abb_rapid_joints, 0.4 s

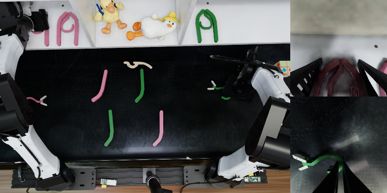R joints -18 104 59 -44 0 9, 286 -344 19, 1 0 -100, -47 -88 0, 7. L joints 15 123 92 -12 10 9, 571 363 111, 74 0 -67, 1 -100 1, 72. Camera 67 -9 891, 24 -2 -97, -2 -100 1
T_ROB_R: MoveAbsJ [-17.8,103.7,58.5,-43.7,-0.2,9.5], vmax, fine, tool0;
T_ROB_R: g_MoveTo 7.1;
T_ROB_L: MoveAbsJ [14.7,123.1,92.3,-11.7,10.4,9.0], vmax, fine, tool0;
T_ROB_L: g_MoveTo 72.5;

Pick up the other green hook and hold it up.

T_ROB_R: MoveAbsJ [-18.0,103.7,57.2,-43.9,-0.4,9.3], vmax, fine, tool0;
T_ROB_R: g_MoveTo 0.0;
T_ROB_L: g_MoveTo 71.2;
